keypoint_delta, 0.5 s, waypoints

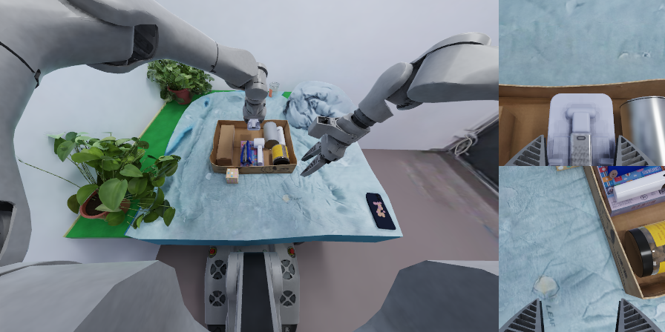R 226 463 341, -29 95 7, 26 1 97, 70. L 28 477 651, 1 83 55, 100 -1 -1, 64. Base. Head 0 54. Camera 647, 1 81 59, 100 -1 0

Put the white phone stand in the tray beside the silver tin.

R500500500499500496501500504 L511594531494500500505499500
